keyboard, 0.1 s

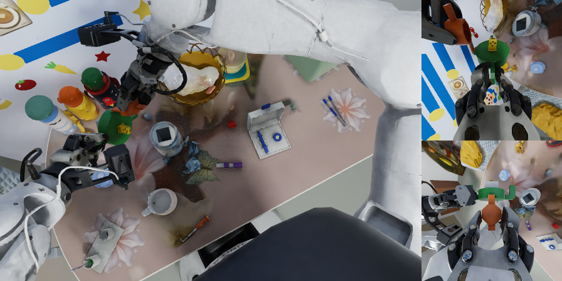R -172 497 215, -57 74 -36, 37 62 69, 43. L -242 525 141, 15 65 74, 4 75 -66, 8. Camera 914, 0 97 26, 100 0 0

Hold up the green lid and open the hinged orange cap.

R> x5 L> a1 x8
